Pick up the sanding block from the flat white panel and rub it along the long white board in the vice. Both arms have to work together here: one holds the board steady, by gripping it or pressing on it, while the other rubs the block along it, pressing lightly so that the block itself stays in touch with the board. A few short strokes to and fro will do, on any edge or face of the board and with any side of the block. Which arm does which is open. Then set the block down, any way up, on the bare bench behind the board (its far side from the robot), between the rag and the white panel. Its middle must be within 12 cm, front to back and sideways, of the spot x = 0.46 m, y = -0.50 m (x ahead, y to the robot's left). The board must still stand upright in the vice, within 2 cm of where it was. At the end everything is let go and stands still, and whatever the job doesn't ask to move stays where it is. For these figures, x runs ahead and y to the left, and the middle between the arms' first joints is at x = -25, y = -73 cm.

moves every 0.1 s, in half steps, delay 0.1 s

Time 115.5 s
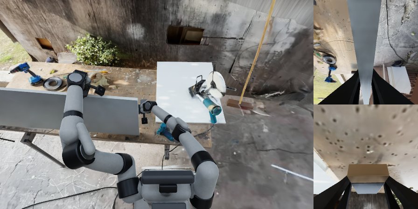C555 R475780427497588548400502491052e531705343 L400682384465594503493501400017e436639294

R495518497
R493516498
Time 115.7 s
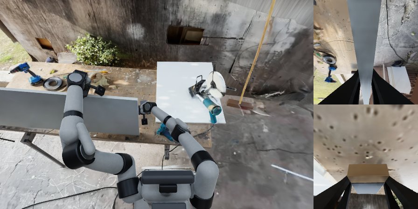C555 R475782427497588548400502491052e530706342 L400682384465594503493501400017e436639294

R491508497
R491508497
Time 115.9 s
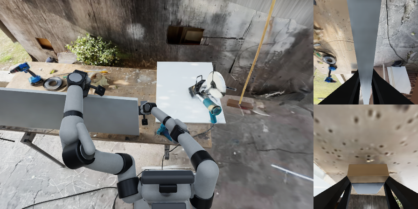C555 R475784427497588548400502491052e529707342 L400682384465594503493501400017e436639294

R493510498
R493514496
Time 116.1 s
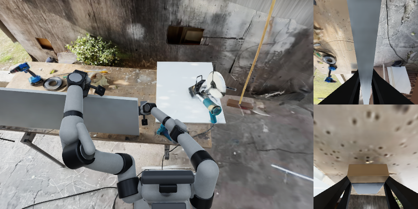C555 R475784427497588548400502491052e528707342 L400682384465594503493501400017e436639294

R494508495
R494502495
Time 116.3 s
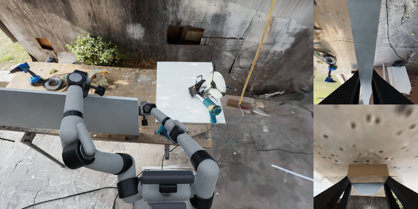C555 R475786427497588548400502491052e528708342 L400682384465594503493501400017e436639294

R496500499
R496500499
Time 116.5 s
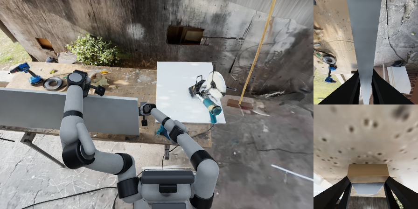C555 R474786427497588547400502491052e528708342 L400682384465594503493501400017e436639294

R496498499
R493500496
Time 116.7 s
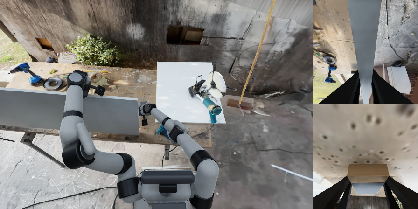C555 R475786427497588548400502491052e528708342 L400682384465594503493501400017e436639294

R494500495
R494500495
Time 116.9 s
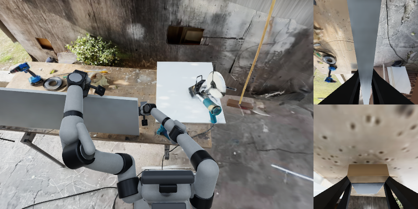C555 R474786427497588548400502491052e528708342 L400682384465594503493501400017e436639294

R496498499
hold
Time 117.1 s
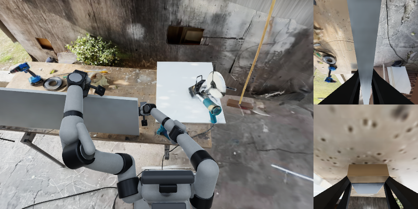C555 R474786427497588547400501491052e527708342 L400682384465594503493501400017e436639294

R496498499
R494500495
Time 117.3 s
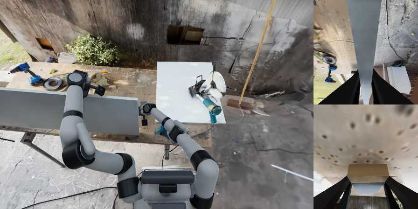C555 R475786427497588548400502491052e527708342 L400682384465594503493501400017e436639294

R494500495
hold
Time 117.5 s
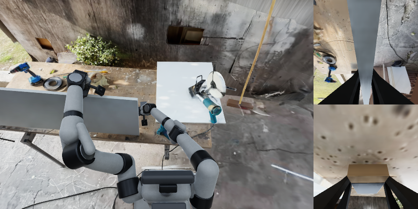C555 R474786427497588547400501491052e527708342 L400682384465594503493501400017e436639294

hold
R500500500499500502528 L499500502500500500539
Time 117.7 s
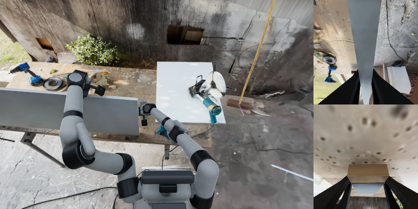C555 R474786427497588547400501491052e527708342 L400682384465594503493501400017e436639294

R500500500499500502528 L499500502500500500539
R500500500500500500524 L502500501500500500531
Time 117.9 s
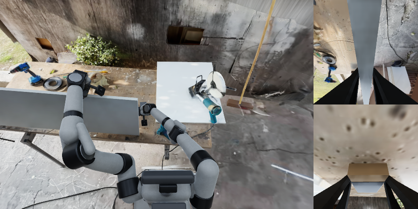C555 R474786427496588547400500491063e527708342 L400682384465594503493501400033e436639294

R498500499500500500506 L502500501501500502511
hold
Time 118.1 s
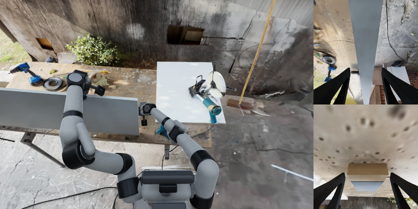C555 R474786427496588547400500491077e527708342 L400682384465594503494501400053e436639294

L501498504
L503496503
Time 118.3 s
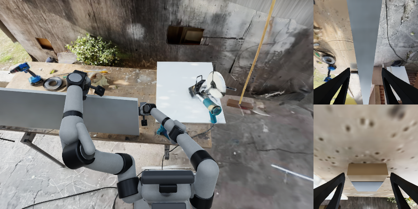C555 R474786427496588547400500491078e527708342 L400682384464593502494500400054e436639294

R503470497 L503482503
R507440494 L504468505
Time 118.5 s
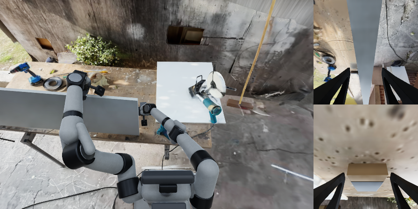C555 R473786425495589546400500490078e528707342 L400682384464593502494500400054e436639294

R513436509 L506470505
R527442515 L509472508
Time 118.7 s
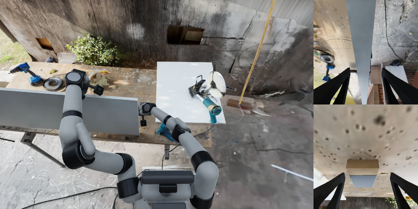C555 R472782423494589544401499489078e530705342 L399680383464593501495500400054e436639294

R530454503 L510474505
R529454506 L511470507
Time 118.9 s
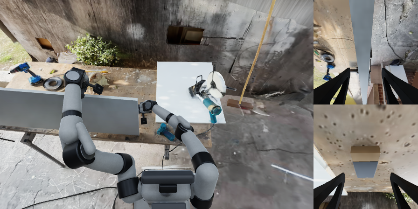C555 R473776424494589546401499490078e534702343 L399678383464593501495500400054e436639294

R519466507e526494505 L511482507
R516476504e524500503 L511488507
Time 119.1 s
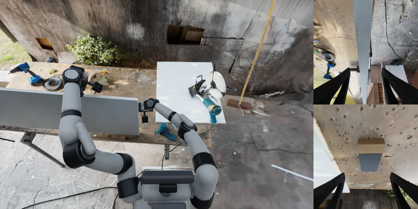C555 R476770425495588547400499491078e539700344 L399674383464593502495500400054e437639294

R516482499 L510488505
R520480504 L511484507
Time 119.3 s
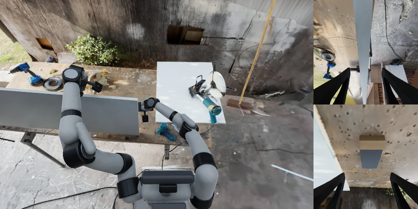C555 R477768425495588547400500490078e541700344 L398674383464593501495500400054e437639295

R518480505 L511484507
R511482503 L511488507
